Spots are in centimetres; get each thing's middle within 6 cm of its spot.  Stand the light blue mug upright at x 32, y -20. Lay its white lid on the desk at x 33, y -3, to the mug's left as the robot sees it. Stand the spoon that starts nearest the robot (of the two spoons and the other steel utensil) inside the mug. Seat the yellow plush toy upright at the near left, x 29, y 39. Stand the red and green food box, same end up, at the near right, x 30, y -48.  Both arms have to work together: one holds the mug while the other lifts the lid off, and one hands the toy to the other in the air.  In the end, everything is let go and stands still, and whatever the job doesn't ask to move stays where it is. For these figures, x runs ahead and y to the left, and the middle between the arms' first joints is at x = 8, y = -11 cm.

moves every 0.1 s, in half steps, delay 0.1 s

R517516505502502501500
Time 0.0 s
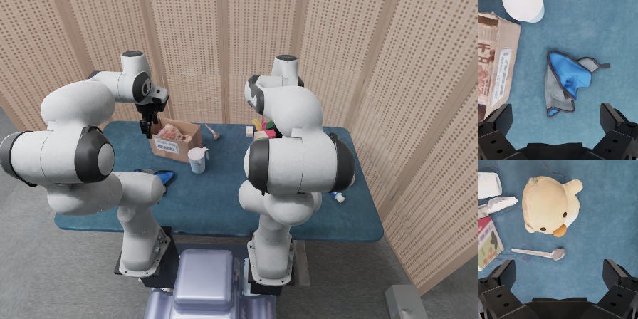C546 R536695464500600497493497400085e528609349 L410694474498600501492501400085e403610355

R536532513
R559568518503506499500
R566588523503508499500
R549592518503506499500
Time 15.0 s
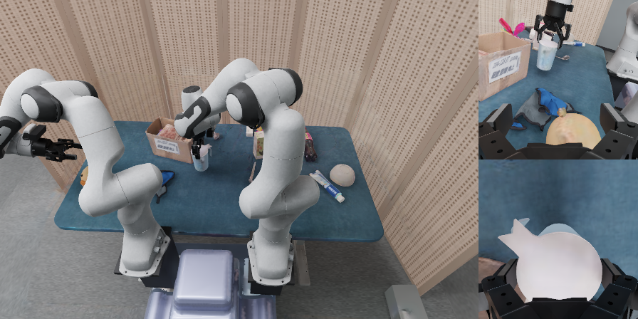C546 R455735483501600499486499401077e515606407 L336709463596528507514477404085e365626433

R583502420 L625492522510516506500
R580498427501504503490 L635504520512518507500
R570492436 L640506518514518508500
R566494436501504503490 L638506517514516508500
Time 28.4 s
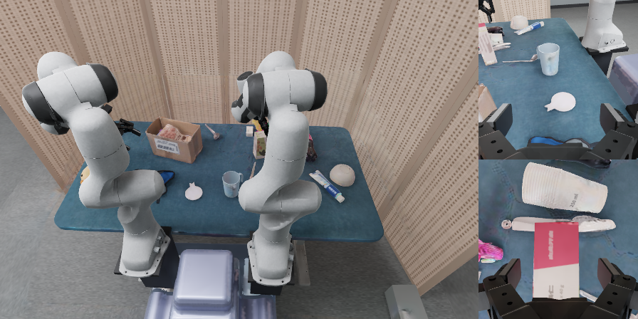C546 R532729513533594506522499402076e528606411 L391705469586545477474500403085e392604408

R502540505
R501526503
R501508503502500501460
R502504501502500501460
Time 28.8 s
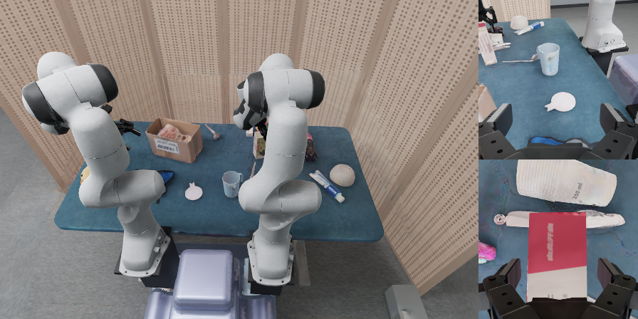C546 R532739514533594506522499403074e528609418 L391705469586545477474500403085e392604408

R502502501502500501460
R500500500500500500460
R502500501500500500460
R502500501500500500460
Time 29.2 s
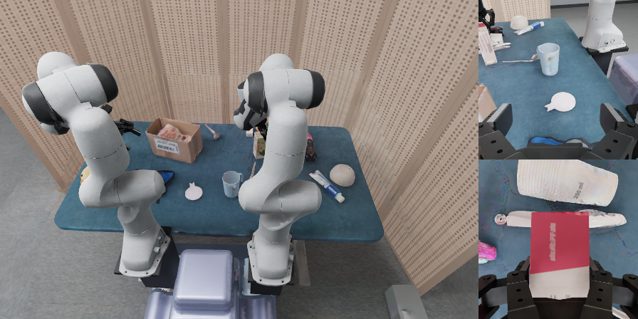C546 R532739514533594507522499402045e528609417 L391705469586545477474500403085e392604408

R502476501500500500460
R502452501500500500460
R503412493500506500460
R503392484500512500460
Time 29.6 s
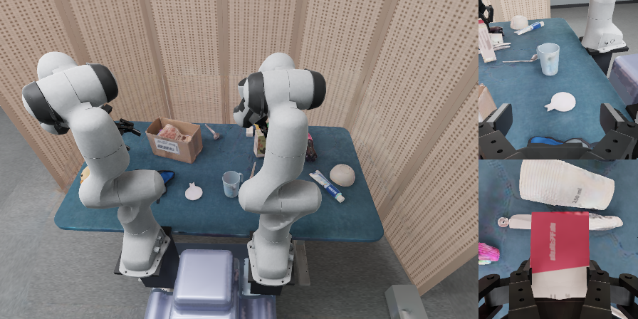C546 R533733514533594507521500402042e528608414 L391705469586545477474500403085e392604408

R517424444498538499490
R530466413498562499490
R541502391498574499490
R540500393502578501490
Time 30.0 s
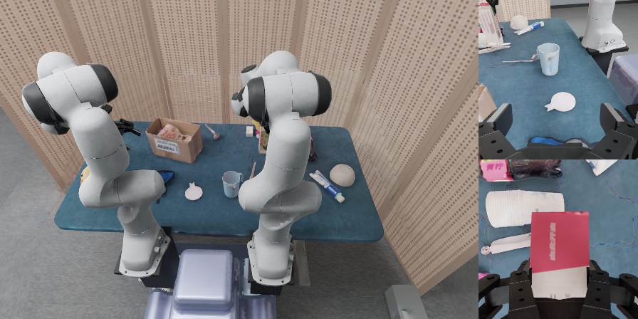C546 R538721501534594494487499401042e528603401 L391705469586545477474500403085e392604408

R539492391500578500490
R537494390500576500490
R537498392501578498490
R539498391500578500490
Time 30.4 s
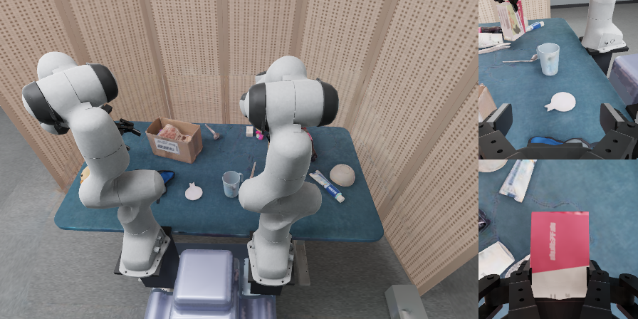C546 R546721478525594477434499425042e528602389 L391705469586545477474500403085e392604408

R538496394500576500490
R536494398500574500490
R533496405500568500490
R531496411500564500490
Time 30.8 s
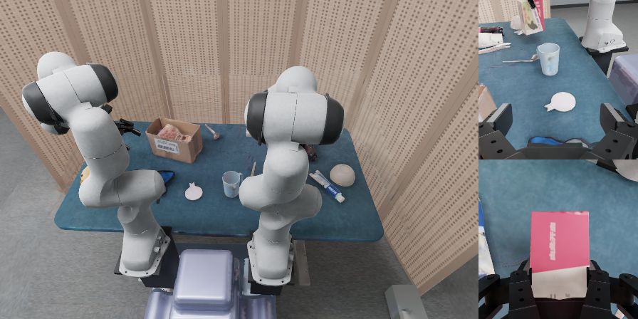C546 R555721456509594466404500473042e528602376 L391705469586545477474500403085e392604408

R524508432500550500490
R519518445500538500490
R508538471503524499490
R504548484503512499490
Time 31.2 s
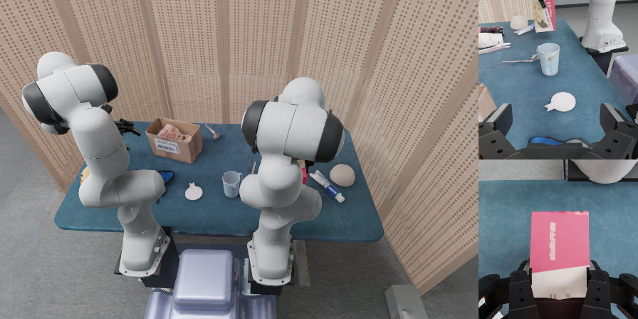C546 R560724442497593465400500508042e526603369 L391705469586545477474500403085e392604408

R501550498
R501548503
R504538506
R504530502
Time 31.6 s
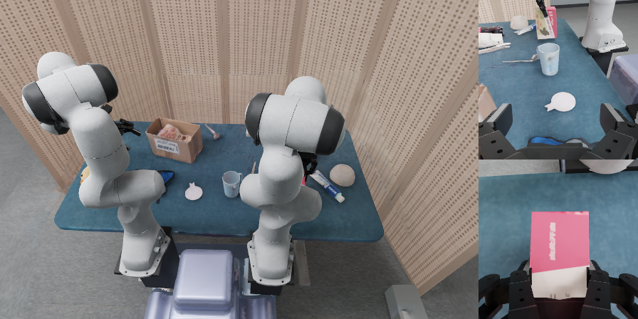C546 R560735441496594465401500511042e528602374 L391705469586545477474500403085e392604408

R502518501
R502512501
R502504501
hold
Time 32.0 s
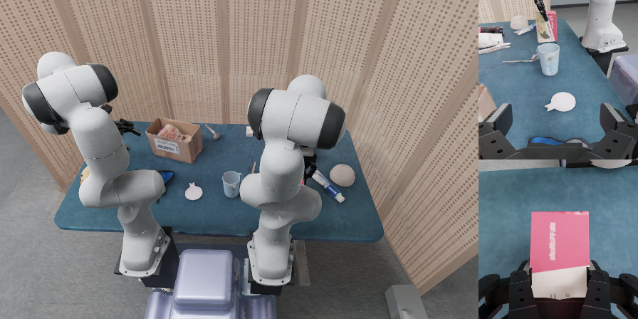C546 R560739441496594466401500511042e529602378 L391705469586545477474500403085e392604408

R503498503
R503498503
R503498503
hold
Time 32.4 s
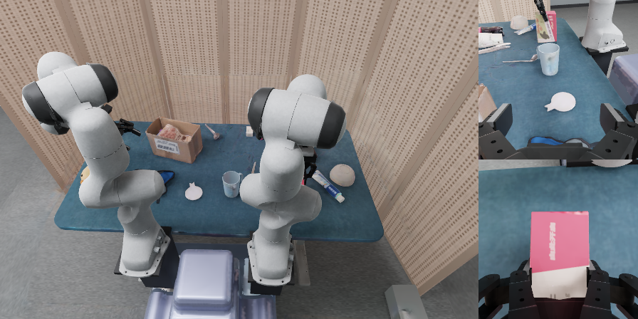C546 R560739441496594466401500511042e529601378 L391705469586545477474500403085e392604408

hold
hold
R500500500500500500533
R501500498500500500533
R500500500500500500533
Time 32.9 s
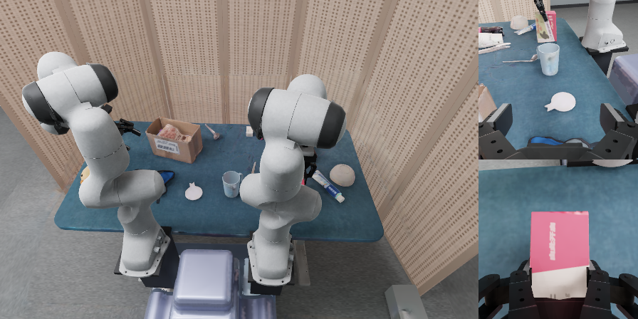C546 R560739441496594466401500511046e529601378 L391705469586545477474500403085e392604408

R500500500500500500526
R498476499500500500518
R498454499499500502509
R488420512
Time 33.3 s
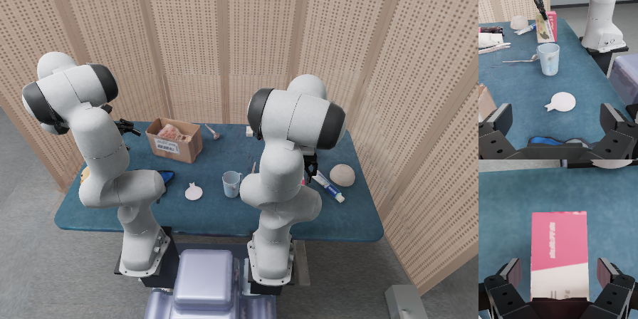C546 R560736441496594465401500511075e529602376 L391705469586545477474500403085e392604408

R477410523
R448442556496502500460
R427480580494506500460
R419524596493506501460
